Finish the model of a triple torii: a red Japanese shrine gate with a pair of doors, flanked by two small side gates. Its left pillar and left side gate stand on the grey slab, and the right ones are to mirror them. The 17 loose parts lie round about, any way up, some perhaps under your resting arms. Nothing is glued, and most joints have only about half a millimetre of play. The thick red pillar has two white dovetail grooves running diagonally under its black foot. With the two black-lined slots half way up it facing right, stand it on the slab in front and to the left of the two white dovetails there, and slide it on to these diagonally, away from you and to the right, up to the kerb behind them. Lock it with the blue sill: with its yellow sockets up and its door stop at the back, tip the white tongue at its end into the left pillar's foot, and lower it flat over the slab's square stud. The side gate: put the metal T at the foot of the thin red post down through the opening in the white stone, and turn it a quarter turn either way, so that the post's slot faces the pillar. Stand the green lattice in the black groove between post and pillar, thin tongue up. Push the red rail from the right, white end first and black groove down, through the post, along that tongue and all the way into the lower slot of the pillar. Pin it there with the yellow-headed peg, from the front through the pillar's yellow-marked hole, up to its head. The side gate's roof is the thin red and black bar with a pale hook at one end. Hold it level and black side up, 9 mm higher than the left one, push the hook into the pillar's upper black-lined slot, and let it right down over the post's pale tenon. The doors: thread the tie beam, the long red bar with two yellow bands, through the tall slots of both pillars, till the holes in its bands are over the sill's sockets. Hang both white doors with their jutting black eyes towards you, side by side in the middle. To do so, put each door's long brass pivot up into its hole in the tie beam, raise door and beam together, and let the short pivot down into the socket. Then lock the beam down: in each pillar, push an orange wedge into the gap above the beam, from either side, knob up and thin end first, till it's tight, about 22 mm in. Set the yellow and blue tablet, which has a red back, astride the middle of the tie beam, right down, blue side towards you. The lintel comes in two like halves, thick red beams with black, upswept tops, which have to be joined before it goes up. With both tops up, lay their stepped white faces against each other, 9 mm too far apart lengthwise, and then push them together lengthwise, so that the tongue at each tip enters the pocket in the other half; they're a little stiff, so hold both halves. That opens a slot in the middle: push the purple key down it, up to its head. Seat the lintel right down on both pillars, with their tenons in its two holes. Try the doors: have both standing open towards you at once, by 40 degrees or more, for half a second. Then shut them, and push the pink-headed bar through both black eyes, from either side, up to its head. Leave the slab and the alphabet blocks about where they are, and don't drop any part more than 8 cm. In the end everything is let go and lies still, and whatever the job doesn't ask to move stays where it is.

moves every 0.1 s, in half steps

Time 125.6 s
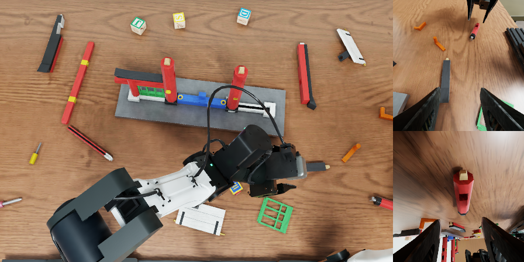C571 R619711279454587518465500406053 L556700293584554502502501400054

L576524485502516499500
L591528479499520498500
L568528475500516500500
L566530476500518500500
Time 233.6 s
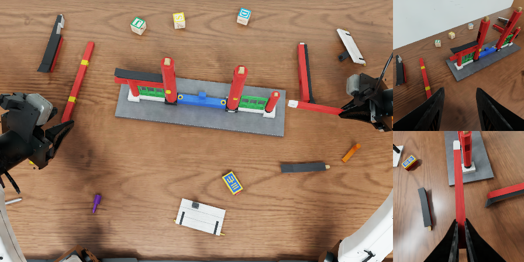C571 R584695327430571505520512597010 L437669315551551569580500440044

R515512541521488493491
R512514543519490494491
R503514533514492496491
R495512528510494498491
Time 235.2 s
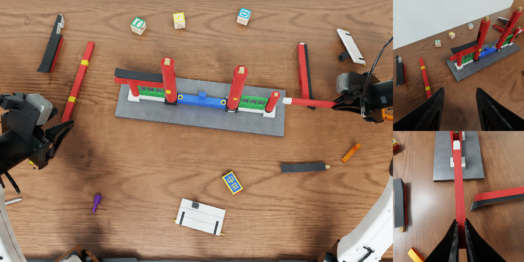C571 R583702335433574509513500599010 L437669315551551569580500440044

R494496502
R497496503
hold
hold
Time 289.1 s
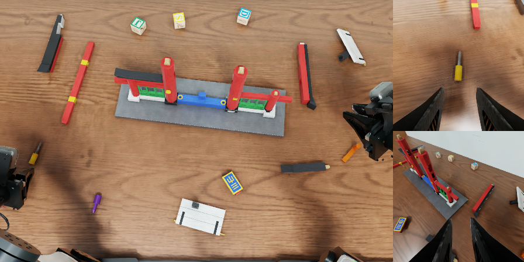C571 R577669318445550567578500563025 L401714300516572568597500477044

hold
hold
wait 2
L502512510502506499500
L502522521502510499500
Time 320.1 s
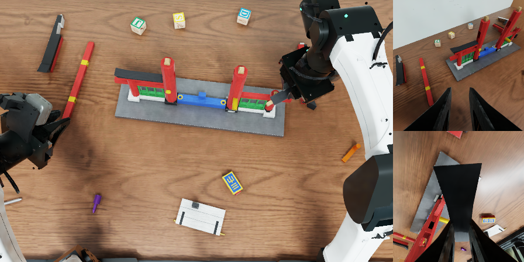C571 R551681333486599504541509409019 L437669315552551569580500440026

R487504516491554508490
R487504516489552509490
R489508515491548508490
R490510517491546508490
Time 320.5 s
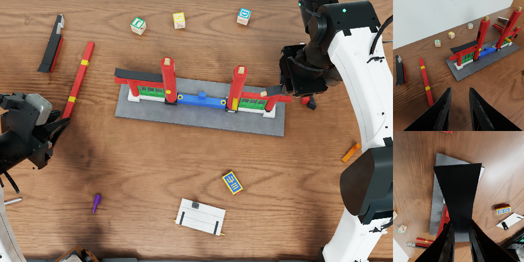C571 R549681335483598503517506402019 L437669315552551569580500440026

R487512516492540508490
R485514515492536508490
R483518512492532506490
R482522514493530505490
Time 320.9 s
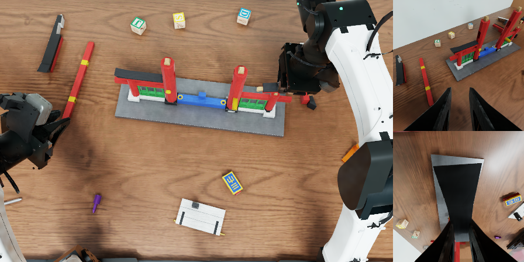C571 R547683337480598502498502400019 L437669315552551569580500440026

R478526514497522503490
R478526509497516503490
R480530500494510502490
R478534494492506501490
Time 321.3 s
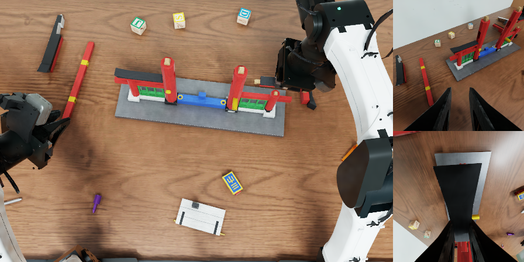C571 R546684340478597506488504401019 L437669315552551569580500440026

R476538491491502499490
R478540490493500499490
R478540490493500499490
R484536487493500499490
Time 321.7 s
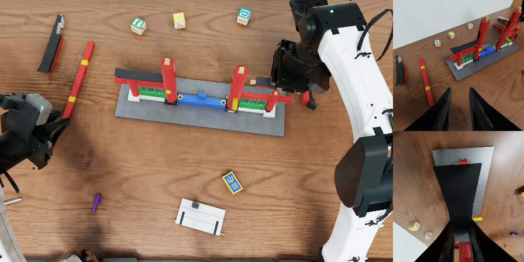C571 R544686341478597506486503401019 L437669315552551569580500440026

R486530487493498499490
R487528486493498499490
R488526488493496499490
R488524488493496499490
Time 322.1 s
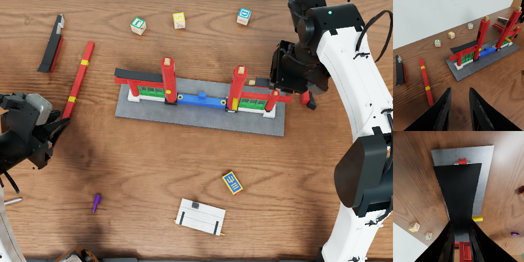C571 R544687341478597506485503401019 L437669315552551569580500440026

R488524488493496499490
R491520489495496498490
R495514493
R499506498
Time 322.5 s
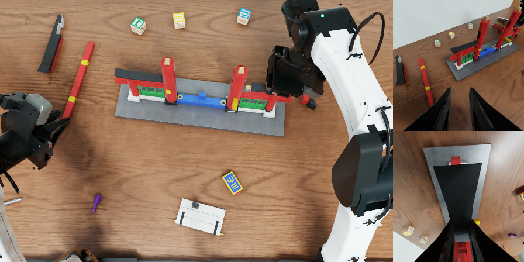C571 R542690339478598503487500401019 L437669315552551569580500440026

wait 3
R498502501
R496506502498500496490
R492504501
R488502503
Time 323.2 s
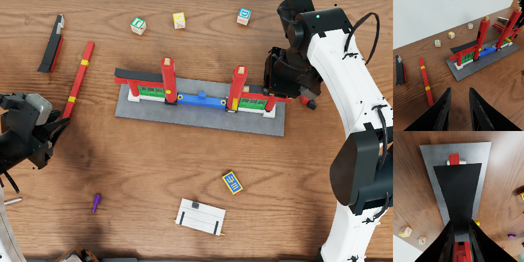C571 R541691339479598502487499401019 L437669315552551569580500440026

R491494504
R492492506
R496492506
R496492506
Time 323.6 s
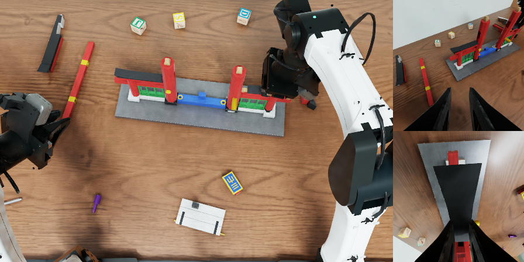C571 R540691339479598501487499401019 L437669315552551569580500440026

R496492506
R496492506
R496492506
R497492508
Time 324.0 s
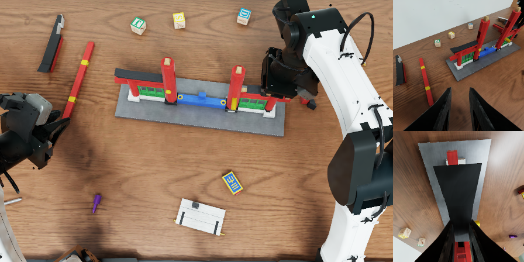C571 R540692339480598502487499401019 L437669315552551569580500440026

R499492507
R500492504
R501494502
R501494502
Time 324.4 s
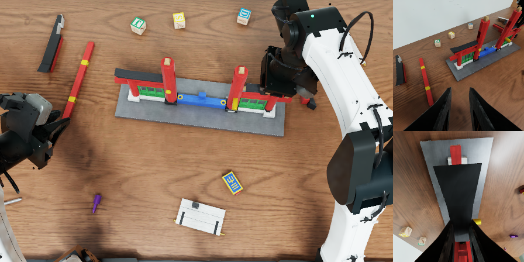C571 R539691340480598502487500401019 L437669315552551569580500440026

R501494502
R503496501
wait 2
R497498499
R494498501
R489498500
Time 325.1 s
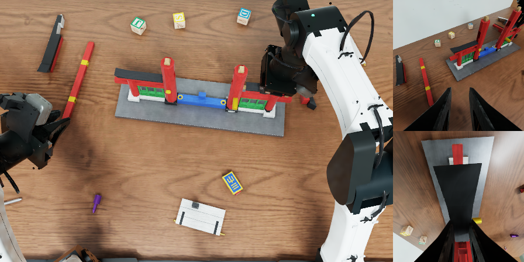C571 R539690340479598503487500401019 L437669315552551569580500440026

R487498501
R489502500
R494502501
R497504499
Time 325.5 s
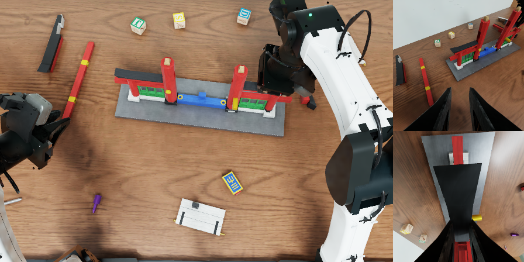C571 R538690340479598503487501401019 L437669315552551569580500440026

R497504499
R497504499
R497504499
R497504499
R498504501
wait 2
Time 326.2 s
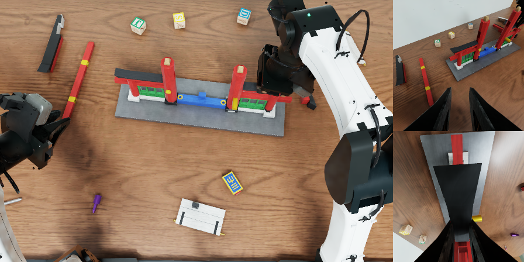C571 R537691340479598503487500401019 L437669315552551569580500440026

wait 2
R502502499501500502490
R503506501501502502490
R504510500500502504490
R506514498
R506518498498502505490
R505522496499502507490
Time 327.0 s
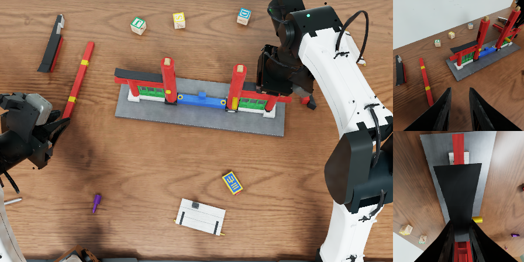C571 R537691340479598503487500401019 L437669315552551569580500440026

R504518494499502507490
R502512495499500507490
R503506497
R505506496
R505506496
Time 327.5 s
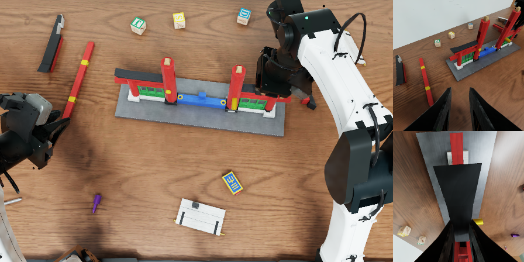C571 R537693340478597503487499401019 L437669315552551569580500440026

R505504496
R505504496
R503504497
R503502497
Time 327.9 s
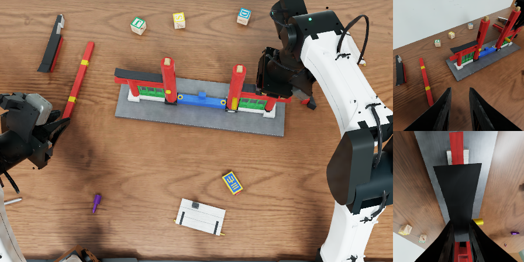C571 R537693340475597503486500401019 L437669315552551569580500440026

R503502497
R503502497
R503502497
R503502497
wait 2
R501502497499502498516
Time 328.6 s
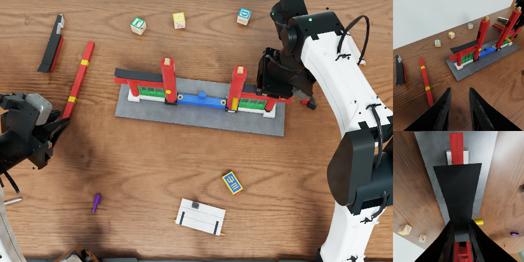C571 R537693340476597503487500401021 L437669315552551569580500440026

R501502497499502498516
R500500500500502500511
R499492507
R499492507
R499492507
R499492507
R499492507
R499492507
R499492507
R499492507
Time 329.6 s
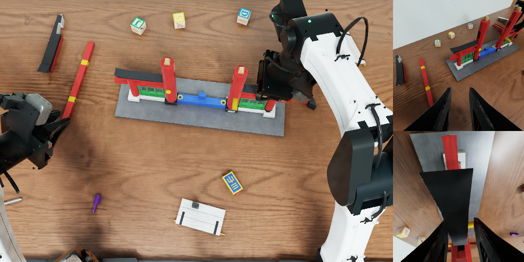C571 R538694339476597502486498401034 L437669315552551569580500440026

R498494505
R499496503
hold
hold
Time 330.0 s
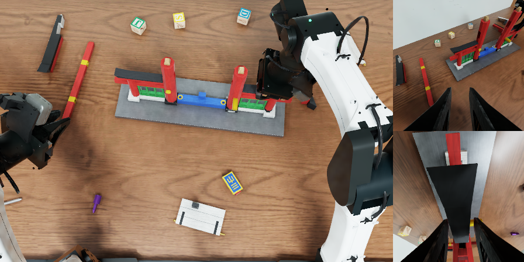C571 R537693340476597503486499401034 L437669315552551569580500440026

R504484498 L496512506493496503524
R508468499499498498500 L494524511485494506524
R517452495507490495500 L484542520472488512512
R527446493512482493500 L475556528463484516500
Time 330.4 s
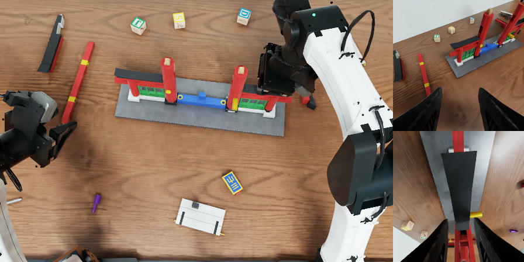C571 R538689340476597504487501401034 L437673316549557566581498441050

R536458487519472488500 L465564535458478520500
R538458488528464484500 L458566535456476523500
R539468479531458480500 L456566534454474524500
R540486472527454477500 L453568533454472524500
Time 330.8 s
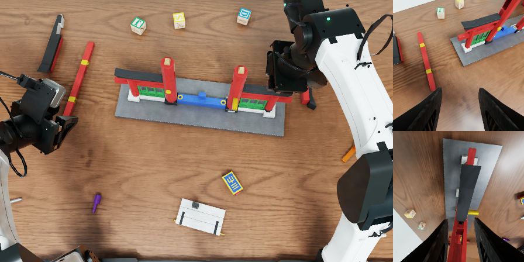C571 R542682340480597515503516401034 L433683322538575555585495448050

R541498469525454476500 L454570530452472525500
R541502469524454475500 L455570528453472527500
R543500469524454475500 L455568528453472527500
R541498469524452475500 L455566528454472529500
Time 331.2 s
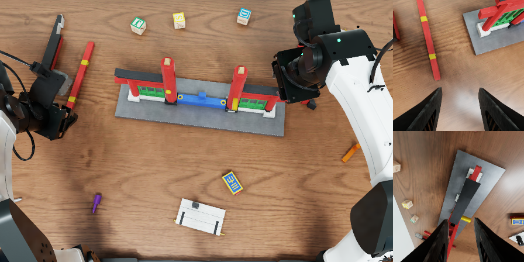C571 R546681337484595527526531409034 L429693326524589537591493459050

R541498469524452475500 L454566529455472528500
R540500467524452475500 L454566529455472528500
R538502466524452475500 L453566527456472530500
R536502467524452475500 L453566527457472531500
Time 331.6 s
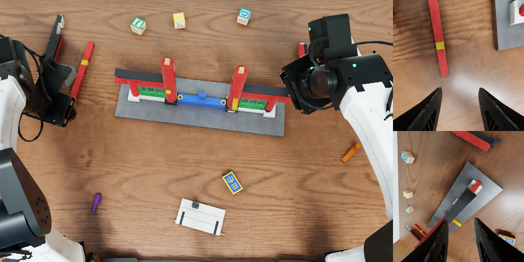C571 R551678335485590540548542423034 L425703331511598516595494470050

R534504468521452473500 L457560523461476530500
R534506468521454473500 L459552522466478528500
R532506469524452475500 L469534513478484520500
R532506467524452475500 L475520508489488515500
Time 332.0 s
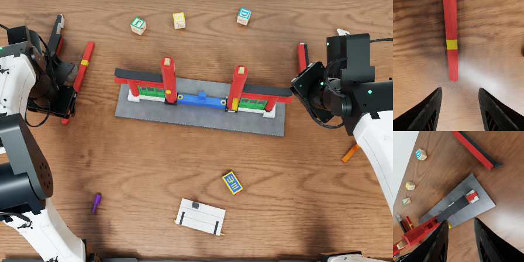C571 R556676333486585552567546442034 L421710334502600502598499478050

R529506466522450475500 L484510503494492511500
R523508468520450476500 L488508503495496509500
R521510467521448478500 L490508502496496506500
R517510469523448477500 L492510501496498506500
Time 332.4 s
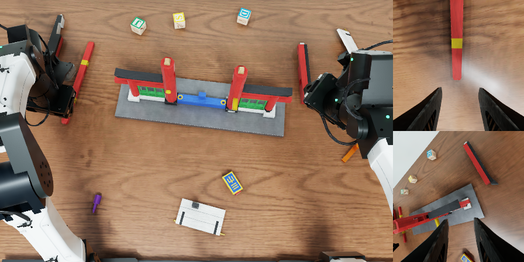C571 R562674330484578561582545464034 L420710334499600501598501480050

R514510468523446477500 L494510501495498504500
R513508468524446479500 L496508500
R512510467524446479500
R508510468524446479500
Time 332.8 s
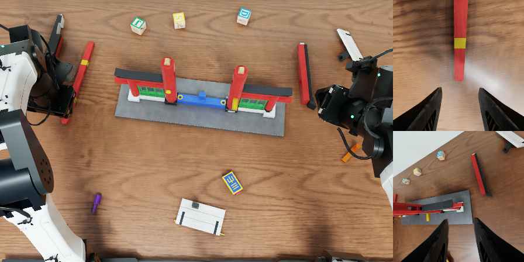C571 R567672327479570568591539489034 L419711334498600499598502481050

R506510467524444479500
R504508470526444480500
R504508470526444480500
R502506469527442482500
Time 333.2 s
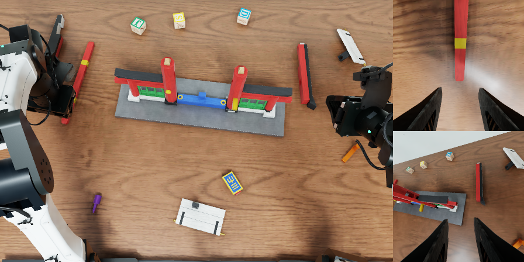C571 R572671325471564571595529513034 L419711334497600499598502481050

R500506470529442481500
R497506468529442481500
R488510472520454487500
R486512473518456490500
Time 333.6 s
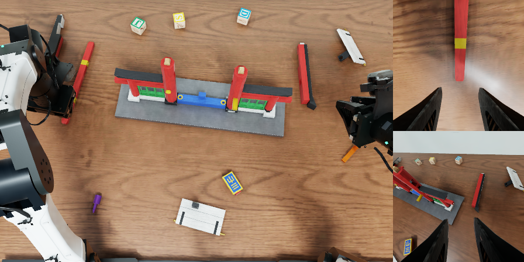C571 R575669322462557573592516536034 L419711334497600499598502481050

R490514476517460493500
R495514478517462493500
R496510480517464493500
R497506482518464492500
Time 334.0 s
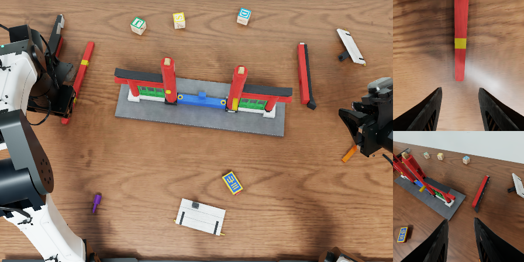C571 R577671319454555570586509550034 L419711334497600499598502481050

R498498486521464493500
R498492490521468493500
R494488496518476497500
R491490499513482499500
